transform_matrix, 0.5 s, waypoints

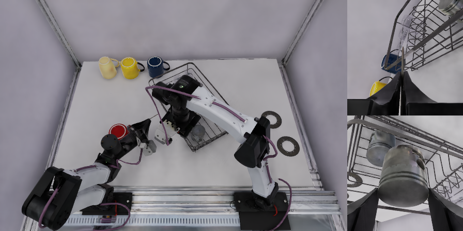R 264 -11 199, 4 3 -100, 57 82 5, 59. L 280 133 163, 66 -75 0, -40 -36 -84, 2. Camera -156 7 954, 51 3 -86, 0 -100 -3
right matrix: -0.823 0.567 0.040 0.264 0.568 0.823 0.032 -0.011 -0.015 0.049 -0.999 0.199; gripper: 0.059
left matrix: -0.638 -0.401 0.658 0.280 -0.554 -0.355 -0.753 0.133 0.535 -0.845 0.005 0.163; gripper: 0.002

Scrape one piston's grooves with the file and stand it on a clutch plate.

right matrix: -0.827 0.563 0.005 0.285 0.563 0.827 -0.002 -0.075 -0.005 0.001 -1.000 0.194; gripper: 0.018
left matrix: -0.923 -0.136 0.359 0.273 -0.346 -0.111 -0.932 0.058 0.166 -0.984 0.056 0.192; gripper: 0.000
